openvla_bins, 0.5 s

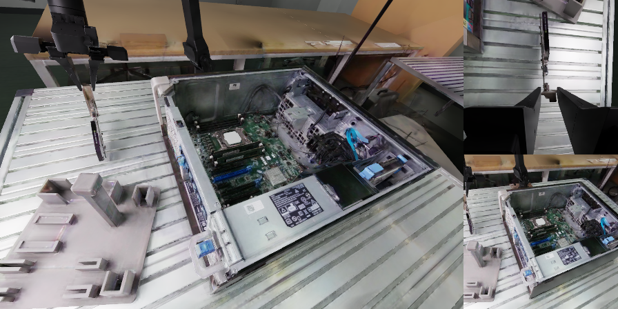R -342 -163 436, -11 87 47, -86 16 -48, 18. Camera 398, 14 -64 -75

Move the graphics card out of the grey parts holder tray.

128 132 132 116 134 127 0
